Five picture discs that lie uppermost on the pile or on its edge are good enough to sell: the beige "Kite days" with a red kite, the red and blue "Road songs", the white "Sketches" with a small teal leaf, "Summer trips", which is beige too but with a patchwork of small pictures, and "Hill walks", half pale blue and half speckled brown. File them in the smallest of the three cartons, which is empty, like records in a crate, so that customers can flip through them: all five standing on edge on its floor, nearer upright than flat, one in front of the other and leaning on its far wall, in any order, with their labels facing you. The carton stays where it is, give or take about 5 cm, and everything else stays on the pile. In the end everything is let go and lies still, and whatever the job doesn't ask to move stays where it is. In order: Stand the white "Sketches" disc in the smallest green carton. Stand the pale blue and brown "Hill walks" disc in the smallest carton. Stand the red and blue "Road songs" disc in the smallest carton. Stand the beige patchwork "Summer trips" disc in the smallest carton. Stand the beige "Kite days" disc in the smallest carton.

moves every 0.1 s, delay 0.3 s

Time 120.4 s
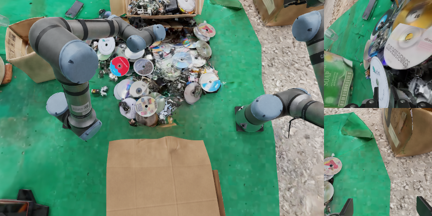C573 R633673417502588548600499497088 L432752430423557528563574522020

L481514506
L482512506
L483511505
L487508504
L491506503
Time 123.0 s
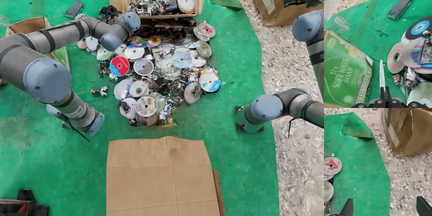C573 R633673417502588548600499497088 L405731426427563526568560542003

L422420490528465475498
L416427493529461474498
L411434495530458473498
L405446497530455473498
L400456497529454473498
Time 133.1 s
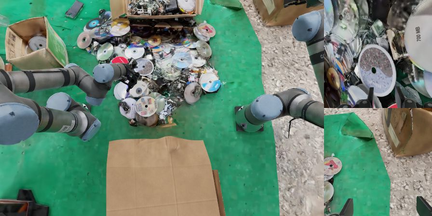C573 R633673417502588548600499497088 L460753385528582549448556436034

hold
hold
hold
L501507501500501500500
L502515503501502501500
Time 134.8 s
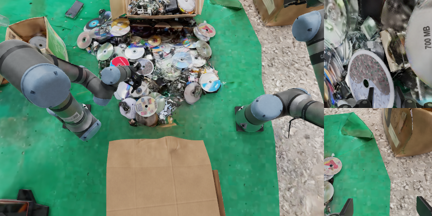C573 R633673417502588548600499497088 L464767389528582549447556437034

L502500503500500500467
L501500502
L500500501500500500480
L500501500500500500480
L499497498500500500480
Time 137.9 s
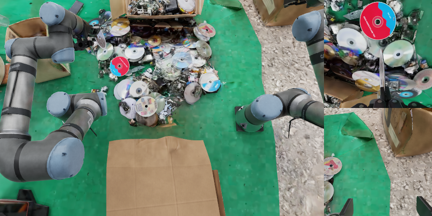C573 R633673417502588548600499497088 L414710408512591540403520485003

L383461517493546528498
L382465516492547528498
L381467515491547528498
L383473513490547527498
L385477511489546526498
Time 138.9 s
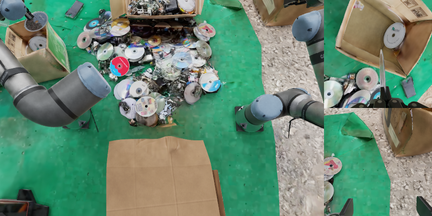C573 R633673417502588548600499497088 L347690417488596526435473571003

L456501500494518509498
L471501499496512506498
L482500499498507503498
L490500499499504502498
L495500500
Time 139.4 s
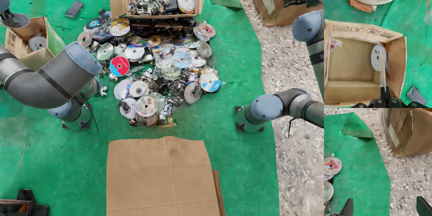C573 R633673417502588548600499497088 L326689417481596521463474589003

L497499500
hold
hold
hold
hold
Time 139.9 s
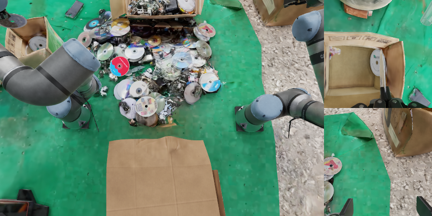C573 R633673417502588548600499497088 L323689417480596520468474591003

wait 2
L501509500
L501517501
L500536502
L500552502
L500572504
L500588504
L500600505
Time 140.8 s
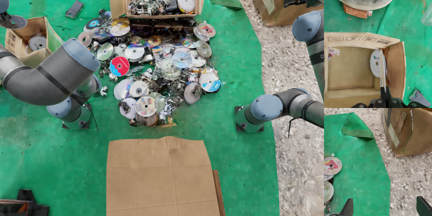C573 R633673417502588548600499497088 L322693417479596520468474591003

L500606505
L500602504
L500597503
L501584503
L501573502
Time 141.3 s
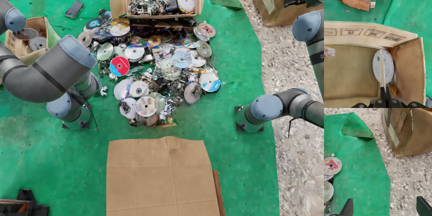C573 R633673417502588548600499497088 L321718419479596520468474591003

L502558502
L501546502
L501537502
L501531502
L501527502
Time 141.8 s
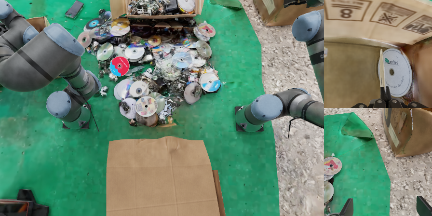C573 R633673417502588548600499497088 L321743420479596520468474591003

L501524502
L501518501
L502513500
L501508501500500500521
L501505503500500500521
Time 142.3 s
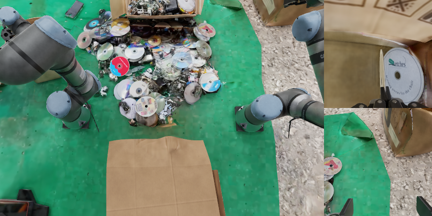C573 R633673417502588548600499497088 L321752421479596520468474591003

L500503504500500499521
L500502504500500499521
L498500509502500500500
L497498514504500501500
L495496519506500502492
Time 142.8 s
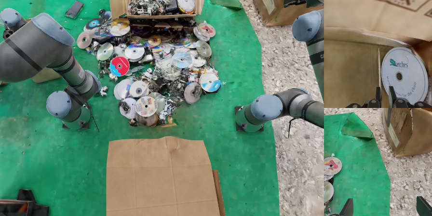C573 R633673417502588548600499497088 L320754422479596520468474591019

L494495523508500503492
L494495523508500503489
L494495522508500503490
L496497517506500502500
L498498511504500501500
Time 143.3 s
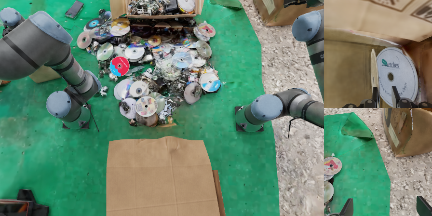C573 R633673417502588548600499497088 L319753426478594525468469590020

L499499506
L500500503
hold
hold
hold
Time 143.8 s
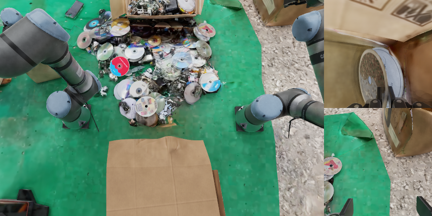C573 R633673417502588548600499497088 L317752430476592530468464588012

hold
L501493500
L501486500
L501477499
L500470499
L500459496
L500451492
L501434486
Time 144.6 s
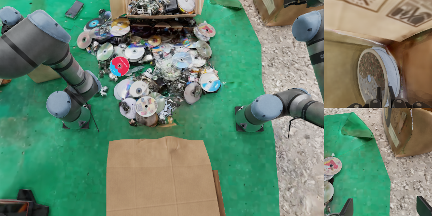C573 R633673417502588548600499497088 L318750431476592530468463587012

L501421481
L515413476499504503506
L529409472497507505506
L554423470495512509507
L575437469493517512507
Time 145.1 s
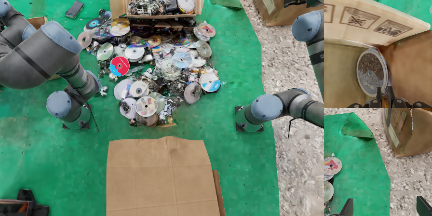C573 R633673417502588548600499497088 L318733428476592530469463588012

L592456470491521515500
L602470471490524517500
L608487471487528519500
L610499471485530521500
L610512472483533523500
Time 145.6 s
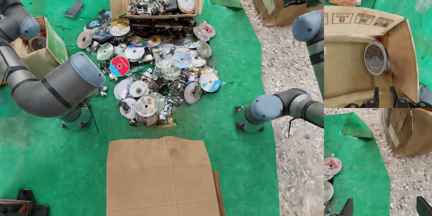C573 R633673417502588548600499497088 L335712420471591529484466593019

L609520472481535524500
L607529473479537525500
L605535473477538526500
L603541474475539527500
L602546475473540527500
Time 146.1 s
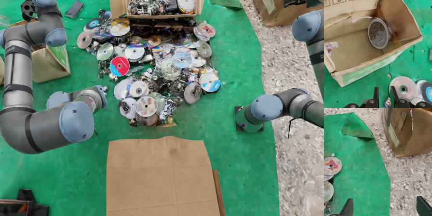C573 R633673417502588548600499497088 L368712413461589525520482596019

L601548475472539527505
L600550476470539527505
L600552476470537526506
L600553476469536525506
L598554477470532523500
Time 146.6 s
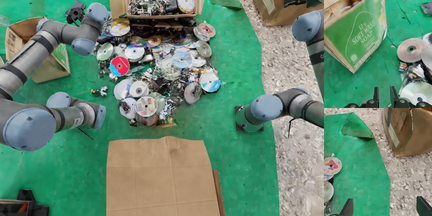C573 R633673417502588548600499497088 L400725407447583519557518580019

L596555477471529521500
L588553479475524518500
L580551480478520515500
L568545483483515511500
L557540486488511508500
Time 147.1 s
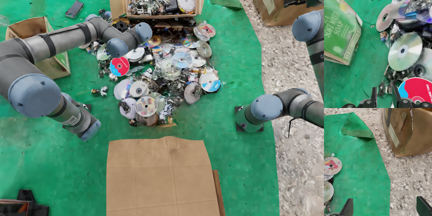C573 R633673417502588548600499497088 L430741401434574515571554544025

L543532489492507505500
L532525492495504503500
L521517495497502502500
L512510497
L507505498
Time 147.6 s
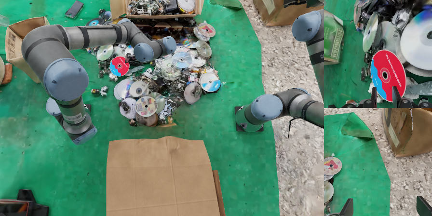C573 R633673417502588548600499497088 L450754396429569514570568523025

L503502499
hold
hold
hold
hold
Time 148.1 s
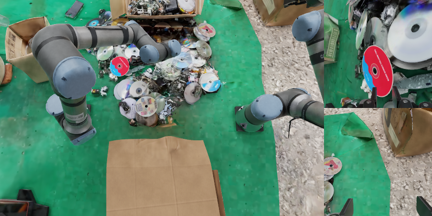C573 R633673417502588548600499497088 L454757395428568513569569521025

hold
L496507502
L492514504
L488521506
L483526508
L482525507
L481523506
L481520505
L481518504
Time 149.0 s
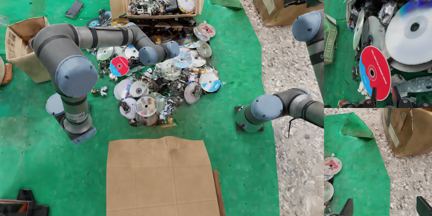C573 R633673417502588548600499497088 L452761396428568513569569521025

L482516504
L482515504
L486511503
L490508502
L493504501500500500475
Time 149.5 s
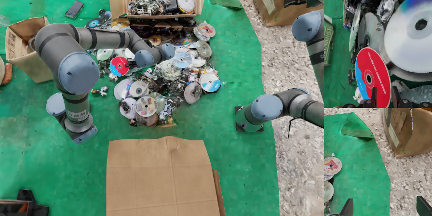C573 R633673417502588548600499497088 L446767398428568513569569521025

L495502500500500500475
L497501500500500500475
L498500500
L499500500501500499485
L499500500501500499485
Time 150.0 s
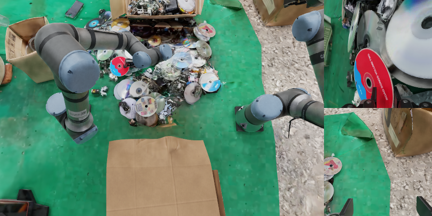C573 R633673417502588548600499497088 L444769398428568513569569521020

L498495499501500499485
L497490498
L495482497
L493476495
L490471493
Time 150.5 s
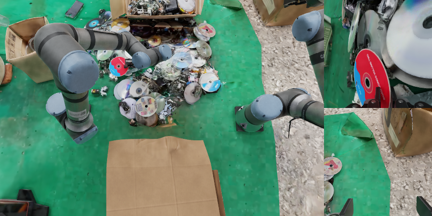C573 R633673417502588548600499497088 L443769398428568514570569521016

L487468492500500500488
L484464492500500500489
L482460492500500500491
L475451495502498499493
L469443499504496497500
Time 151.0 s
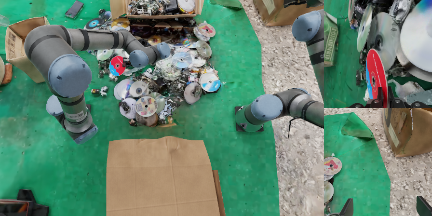C573 R633673417502588548600499497088 L441762396429569514570568521008

L456433504508492494500
L445425508512488492500
L434421511515484489500
L426419513518481487498
L420420513520479485498
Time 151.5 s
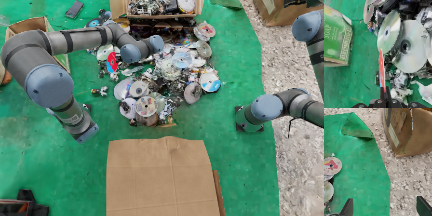C573 R633673417502588548600499497088 L434747396430570514571566525003

L416422513521477484498
L412425513522475483498
L410427513523473483498
L408430513523471482498
L406432513523469481498
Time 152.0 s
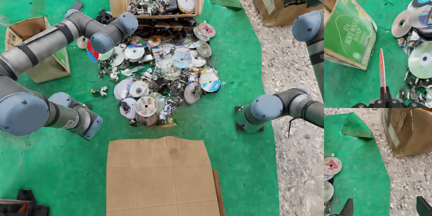C573 R633673417502588548600499497088 L412723400437576514571549550003

L403438514523466479498
L400442517524464478498
L397451519524460477498
L394459521524458476498
L393468522522456475498
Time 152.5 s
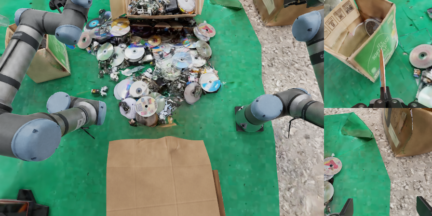C573 R633673417502588548600499497088 L384702404448584515557521579003

L392476523521454475498
L398484523519455476498
L404490522517457477498
L417495519514462480498
L429498517511467482498
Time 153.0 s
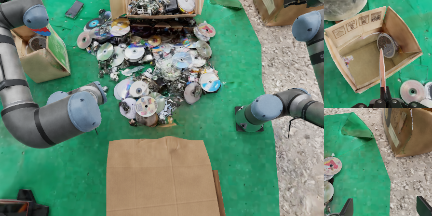C573 R633673417502588548600499497088 L353691410464592516518490598003

L445501513508474486498
L458501510506480489498
L472501506503487493498
L483501504502492495498
L491500502501496498498
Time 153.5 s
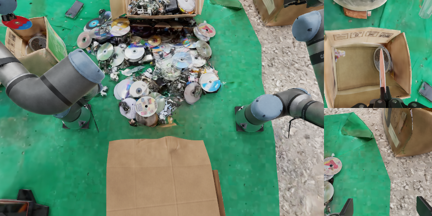C573 R633673417502588548600499497088 L329689415477596518477477595003

L495500501
L498500500
hold
hold
hold
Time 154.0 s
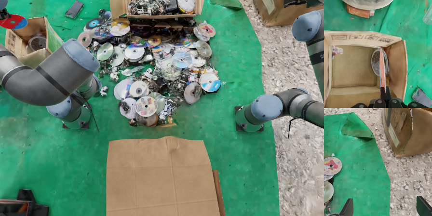C573 R633673417502588548600499497088 L324690417480596518468476592003

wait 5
L500508500
L500517501
L499535502
L499551503
L498571504
L498587505
L498598505
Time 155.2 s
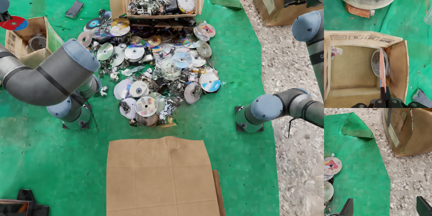C573 R633673417502588548600499497088 L323693417480596518468476592003

L499605505
L499601505
L500596504
L500583504
L500572503
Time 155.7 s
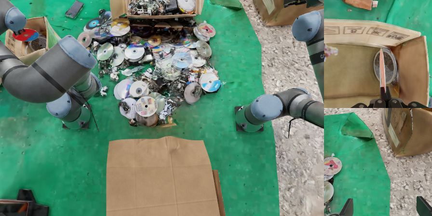C573 R633673417502588548600499497088 L322719418480596518468476592003

L500557503
L500545503
L500536503
L500530503
L500526503
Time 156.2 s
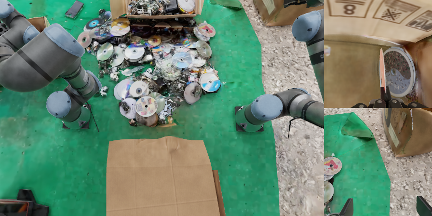C573 R633673417502588548600499497088 L322743420480596518468476592003

L500523502
L500517502
L500512501
L499508502500499499516
L499505502500499499516
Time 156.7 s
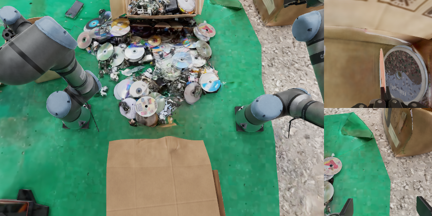C573 R633673417502588548600499497088 L322752420480596518468476592003

L499503503500499499516
L499501503500500500516
L497498509502500501500
L495496514503500501500
L493494520505500502500
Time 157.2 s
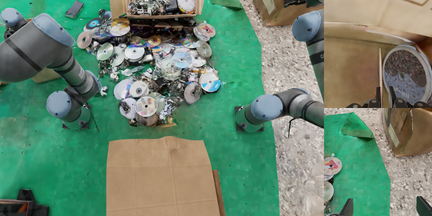C573 R633673417502588548600499497088 L322755421481596518467476591017

L492493524506500502500
L492493524506500502495
L492493523506500502495
L494495517504500501495
L496496512503500501490
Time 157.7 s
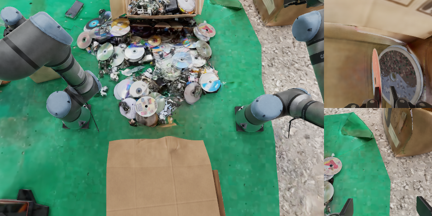C573 R633673417502588548600499497088 L320754425479595522467472590018

L498498507
L499499504
L500499503
L500499502500500500504
L500500501500500500505
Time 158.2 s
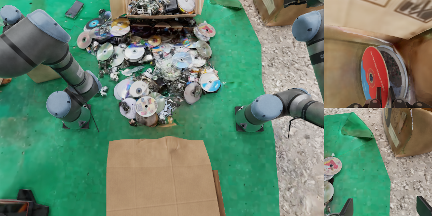C573 R633673417502588548600499497088 L319753429478594525468468589011

L500500501500500500505
L500500500500500500505
hold
hold
hold
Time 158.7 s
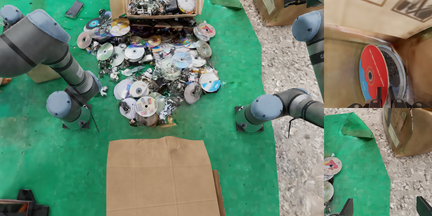C573 R633673417502588548600499497088 L319752430478594526468468589013

L500493500
L500486500
L500477499
L500470499
L499459495
L499450492
L500434485
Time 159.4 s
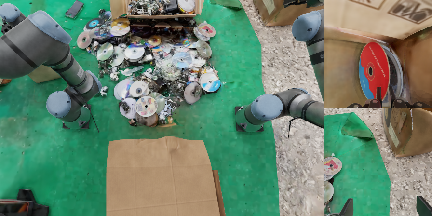C573 R633673417502588548600499497088 L319750430478594526468468589013

L500421480
L513414470499503502505
L525411462499506503505
L547425453498511506507
L564439446497514508507
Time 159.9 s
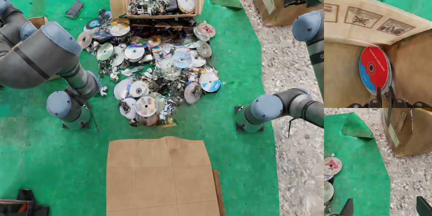C573 R633673417502588548600499497088 L319733427478594526468468589013

L579456441496517510500
L589469438495519511500
L595480437494521512500
L597486437493522513500
L599493438492525514500
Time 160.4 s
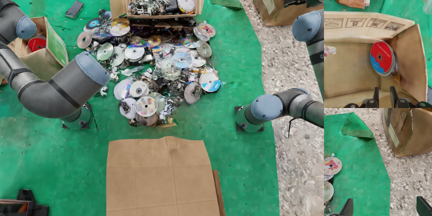C573 R633673417502588548600499497088 L333711414474593526480468593020

L599497438492527515500
L599503439490529517505
L599507440489531518505
L599512442488533520507
L599515443487534521507
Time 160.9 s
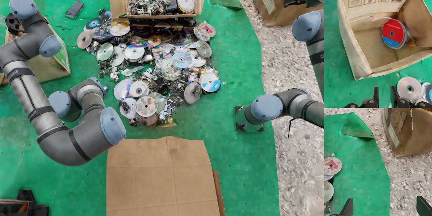C573 R633673417502588548600499497088 L363707396468591526507475596020

L599520445486536523505
L599522447485538524500
L599525449483539526505
L600528450481540526500
L600530450480540527505
